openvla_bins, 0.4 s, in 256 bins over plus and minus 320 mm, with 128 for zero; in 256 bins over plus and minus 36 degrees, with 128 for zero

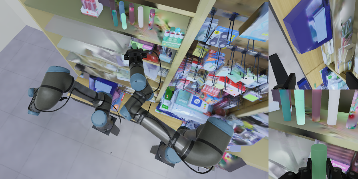R 3 -251 893, -5 -74 67, 100 -9 -3, 27. L -628 42 1371, 58 4 81, 45 -85 -27, 88. Camera 1875, 0 -37 -93

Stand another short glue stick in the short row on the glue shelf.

126 99 107 159 122 141 0 128 128 128 128 128 128 255
